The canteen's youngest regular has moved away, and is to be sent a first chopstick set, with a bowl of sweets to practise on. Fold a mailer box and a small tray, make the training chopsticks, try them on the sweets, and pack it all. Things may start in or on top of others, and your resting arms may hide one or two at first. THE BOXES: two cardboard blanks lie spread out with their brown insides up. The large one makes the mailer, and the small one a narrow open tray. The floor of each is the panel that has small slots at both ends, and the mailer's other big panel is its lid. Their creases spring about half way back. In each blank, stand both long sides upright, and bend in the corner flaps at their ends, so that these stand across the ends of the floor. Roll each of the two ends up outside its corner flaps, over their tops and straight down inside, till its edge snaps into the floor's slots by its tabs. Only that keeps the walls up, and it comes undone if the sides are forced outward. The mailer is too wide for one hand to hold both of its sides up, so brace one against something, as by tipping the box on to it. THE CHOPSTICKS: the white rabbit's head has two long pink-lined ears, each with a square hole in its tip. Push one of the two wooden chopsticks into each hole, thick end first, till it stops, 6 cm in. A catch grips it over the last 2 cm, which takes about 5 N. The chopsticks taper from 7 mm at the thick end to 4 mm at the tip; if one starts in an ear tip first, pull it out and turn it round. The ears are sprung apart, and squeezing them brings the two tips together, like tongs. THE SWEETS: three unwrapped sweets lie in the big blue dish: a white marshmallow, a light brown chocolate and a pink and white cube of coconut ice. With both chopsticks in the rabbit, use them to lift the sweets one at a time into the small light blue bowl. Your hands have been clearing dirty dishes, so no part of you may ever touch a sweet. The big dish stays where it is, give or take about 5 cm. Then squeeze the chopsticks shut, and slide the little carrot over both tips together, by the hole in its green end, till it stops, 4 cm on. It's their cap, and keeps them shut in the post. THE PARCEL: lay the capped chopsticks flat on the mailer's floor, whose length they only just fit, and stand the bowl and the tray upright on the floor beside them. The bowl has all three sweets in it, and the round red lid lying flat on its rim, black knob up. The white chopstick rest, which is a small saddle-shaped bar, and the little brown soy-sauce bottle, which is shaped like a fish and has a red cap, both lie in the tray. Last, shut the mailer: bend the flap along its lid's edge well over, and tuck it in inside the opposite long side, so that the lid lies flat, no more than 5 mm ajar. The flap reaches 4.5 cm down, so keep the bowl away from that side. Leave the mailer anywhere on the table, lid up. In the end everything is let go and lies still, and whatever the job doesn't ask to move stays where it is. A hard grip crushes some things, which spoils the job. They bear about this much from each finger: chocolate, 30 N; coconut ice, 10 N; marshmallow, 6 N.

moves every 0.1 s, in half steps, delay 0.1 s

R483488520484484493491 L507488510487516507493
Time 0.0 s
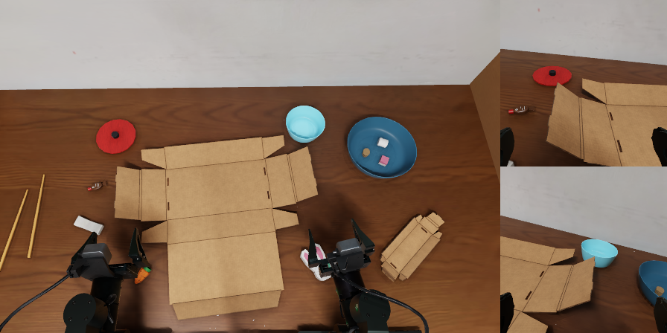C565 R545680296482508598597485520092 L424684294495514599599492506092

R466476537467468485491 L513474518476530513493
R451454550458454480487 L523450525470546518489
R441424551466446477491 L541418530479560521493
R437420553470442479488 L550420530477568523490
R438422554472440477492 L548422528479570524492
